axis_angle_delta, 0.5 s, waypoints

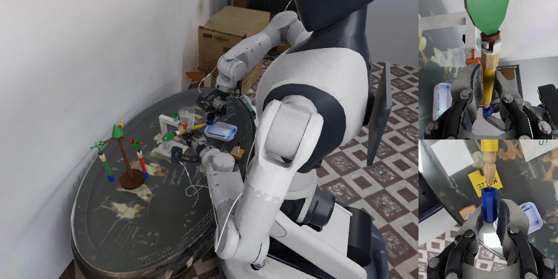R 352 -96 224, 16 34 -93, 91 -42 0, 17. L 405 36 243, 88 -47 0, -5 -10 99, 15. Camera -47 700 958, 34 -64 -69, -89 -47 0

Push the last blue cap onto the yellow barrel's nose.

right position: 0.5 1.0 0.2; rotation: -0.33 -0.11 -0.94 0.2; gripper: 0.0
left gripper: 0.0
